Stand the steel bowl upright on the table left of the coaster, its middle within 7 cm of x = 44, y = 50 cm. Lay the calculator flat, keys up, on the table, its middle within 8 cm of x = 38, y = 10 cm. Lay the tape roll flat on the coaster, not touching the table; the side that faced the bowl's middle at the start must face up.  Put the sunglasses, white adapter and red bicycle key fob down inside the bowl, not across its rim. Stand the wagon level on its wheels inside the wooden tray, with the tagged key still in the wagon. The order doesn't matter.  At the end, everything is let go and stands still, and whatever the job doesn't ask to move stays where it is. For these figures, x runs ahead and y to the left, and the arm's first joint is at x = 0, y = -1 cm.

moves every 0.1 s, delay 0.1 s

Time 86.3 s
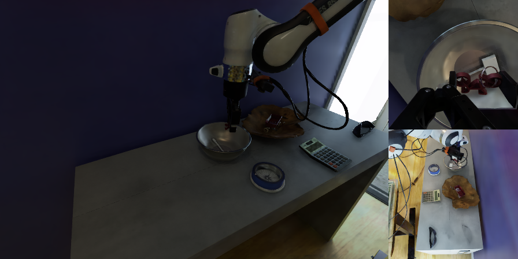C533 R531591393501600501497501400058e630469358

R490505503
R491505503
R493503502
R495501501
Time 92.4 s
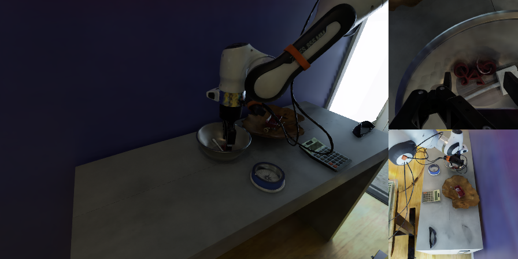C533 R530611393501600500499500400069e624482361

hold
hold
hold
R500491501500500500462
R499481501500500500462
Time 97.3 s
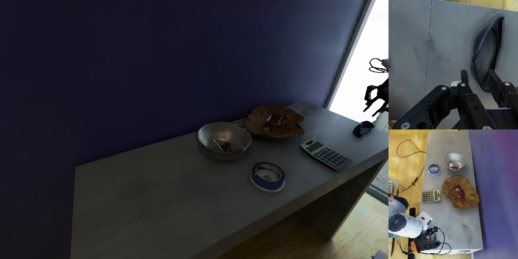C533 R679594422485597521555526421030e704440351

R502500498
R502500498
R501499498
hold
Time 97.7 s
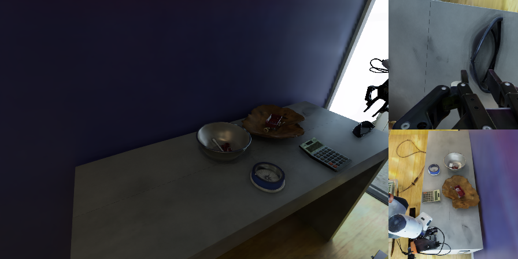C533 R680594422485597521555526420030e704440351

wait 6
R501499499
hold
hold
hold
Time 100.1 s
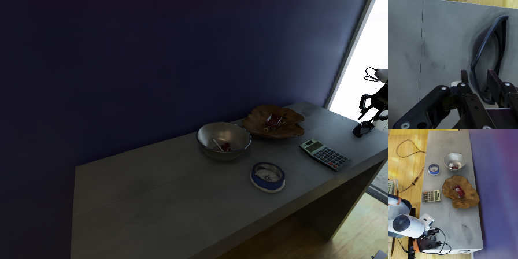C533 R678604423486597522553526419030e698446363

R501518507
R502514506
R503512505
R503511504
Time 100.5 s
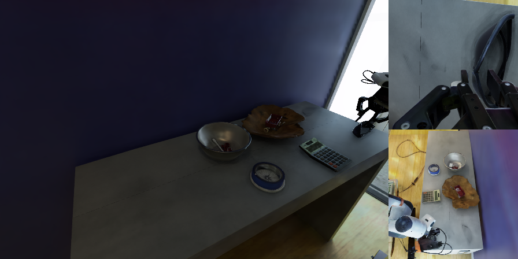C533 R677606424486597522553526419030e698448366

R503510503
R502509503
R501507502
R501504502
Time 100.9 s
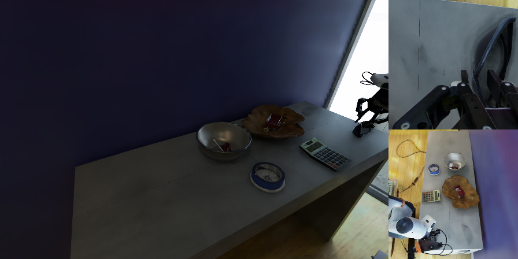C533 R678608424486597521553526419030e698450368

hold
hold
R500498500
R500498499
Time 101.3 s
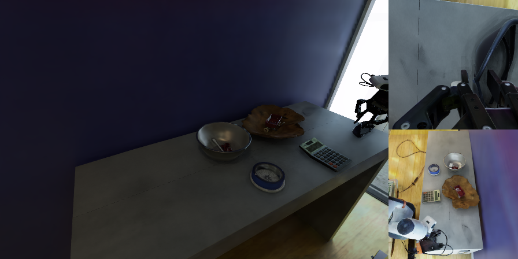C533 R678609425486597521553526419030e699451369

R500498499
R500498499
R500498499
R500498499
R500498499
R500498499
R500498499
R500498499
R500498499
R500498498
R500499498
R500500497
R499500497
R499500498
hold
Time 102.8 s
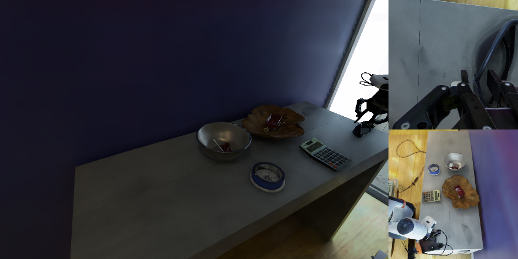C533 R678609425486597521553526419030e699451369

hold
hold
hold
R500500500500501500470
R500500500500501500470
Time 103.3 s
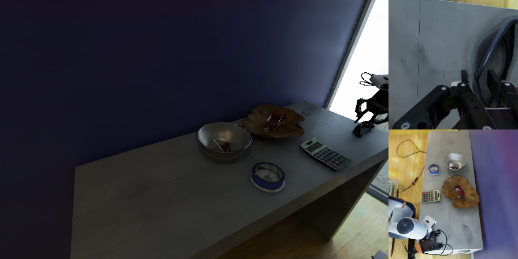C533 R678609425486597521554526420029e699450369

R500500500500501500473
R501500500500500500484
R501500500500500500492
R501500500500500500493
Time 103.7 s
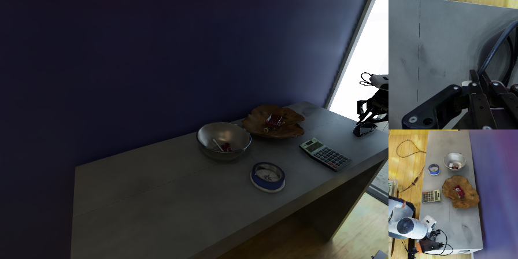C533 R678609425486597521553526419008e699450368

R501500500500500500493
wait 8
R500495500
R500489500
R500485499
R500482498
R500478497
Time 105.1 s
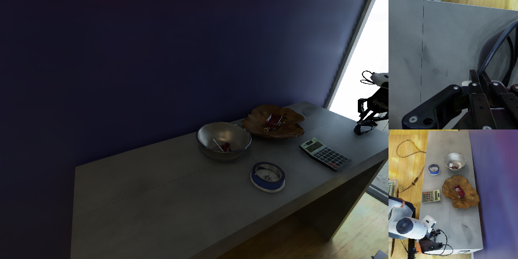C533 R678607425486596522553527419008e699449367

R500474497
R500470497
R501467497
R496466496
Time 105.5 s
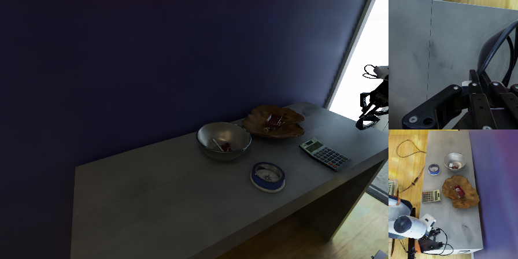C533 R677600425485596522553527419008e702445359

R490465495
R471471492500501499493
R455477490
R440484487500503499493
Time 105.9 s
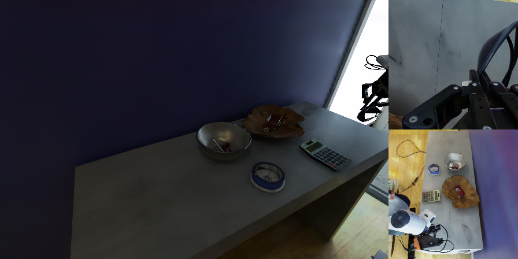C533 R673590424484596522553527420008e702439350

R432487487500503499493
R432488490501504498493
R434488493502504499493
R436488495503504499493
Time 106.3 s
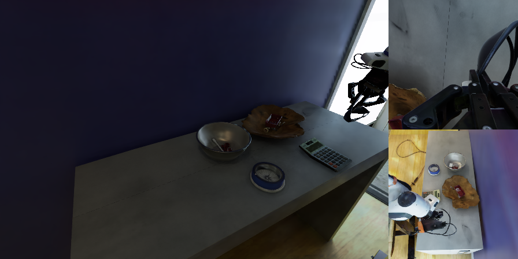C533 R653588419485597521551526418008e691437347

R436488497503504500493
R429487498503503501493
R421487498503503501493
R417489497502503501493
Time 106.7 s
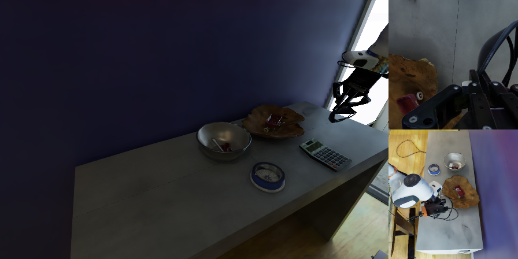C533 R634585414486596524549528417008e680436344

R417490497501503500493
R413492497501504500493
R410494497501504500493
R409497497501504500493
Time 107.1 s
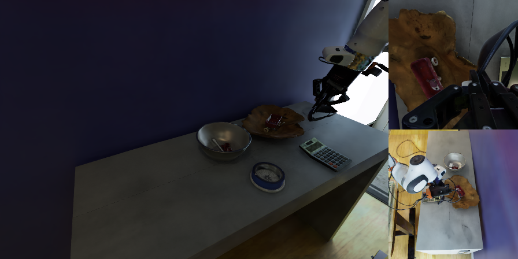C533 R610581409486595526546530416008e673436343

R410499497500503500493
R408501497500503500493
R405501496500503500493
R403502495500503500493
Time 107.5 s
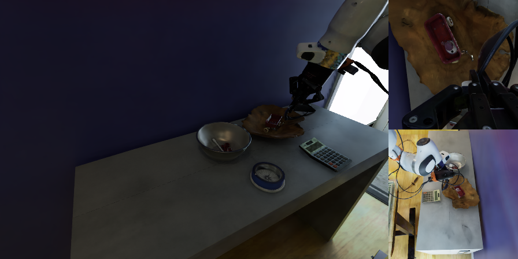C533 R586577405486595529543532415008e665439345

R403502494499503500493
R402503494499503500493
R400503494499503500493
R398504493499504500493
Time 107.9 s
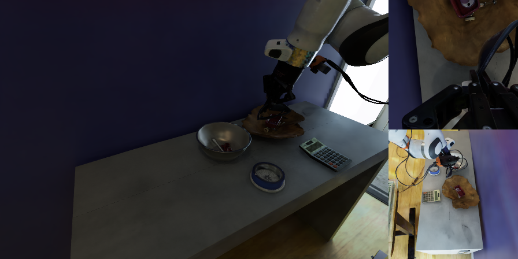C533 R561574401487594531540533415008e655444349

R396505492499504501493
R405515492499504501493
R414525493499504500493
R440538498499503500493
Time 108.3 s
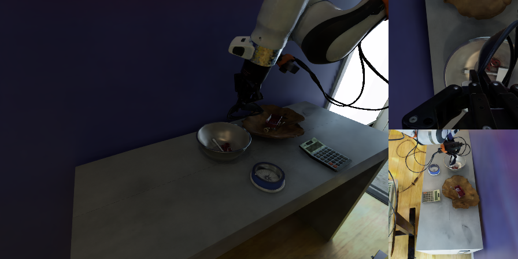C533 R532572396486594532537535414008e642454352

R461547503499503499493
R478540506
R487528507
R488515505
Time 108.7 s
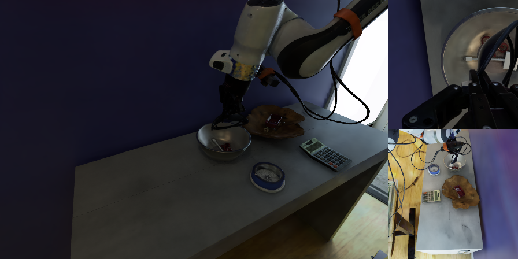C533 R525581396487594531535534413008e634462355

R489508503
R491505501
R495505499
R498504500
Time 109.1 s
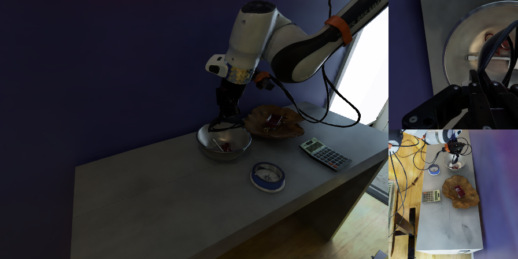C533 R523583396488594532535534413008e632465356

R500502500
hold
R502499500
R502499500
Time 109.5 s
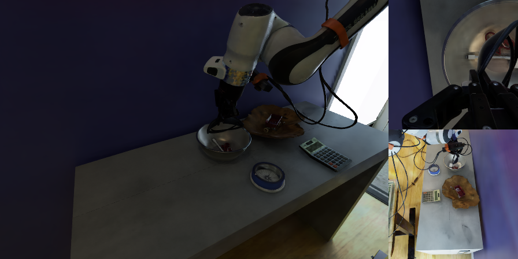C533 R522584396488594532535534413008e631466356

R502499499
R502499499
R502499499
R502499499
R502499499
R502499499
R502499499
R502499499
R502499499
R502499499
R502499499
R502499499
R502499499
R502499500
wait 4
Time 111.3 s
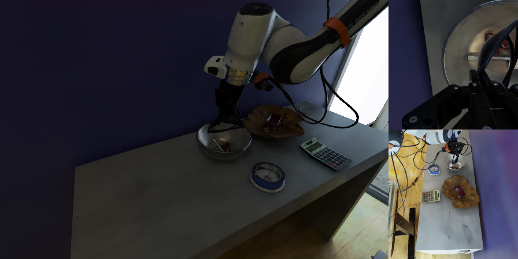C533 R523584396488594532535534413008e631466356

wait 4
R499511499
R499523499
R499535500
R496544500
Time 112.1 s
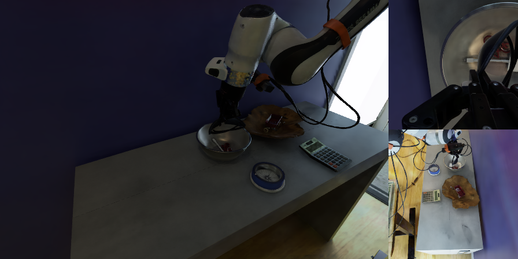C533 R524586396489594532535534413008e631467356

R494542500
R492536500
R489527501
R487522503
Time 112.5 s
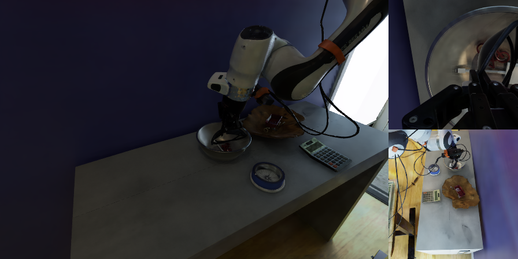C533 R526597396490595531536533412008e629471357

R487520504
R487522504
R487518504
R488515504
